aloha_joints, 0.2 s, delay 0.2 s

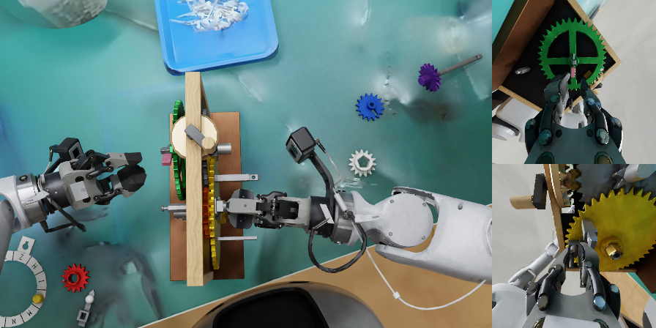R joints -70 -41 26 -101 34 -26 14, 308 3 196, 40 92 2, 0 2 -100, 15. L joints 43 -53 -24 -52 -67 10 -70, 421 130 150, 6 -97 -22, 69 -12 72, 17. Camera 233 5 946, 17 -5 -98, -30 -96 0
[0.754, -0.919, -0.424, -0.906, -1.170, 0.180, -1.220, 0.14, -1.220, -0.717, 0.458, -1.760, 0.601, -0.461, 0.240, 0.13]

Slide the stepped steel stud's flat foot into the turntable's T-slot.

[0.754, -0.919, -0.424, -0.906, -1.170, 0.180, -1.220, 0.14, -1.220, -0.724, 0.453, -1.743, 0.604, -0.462, 0.244, 0.00]
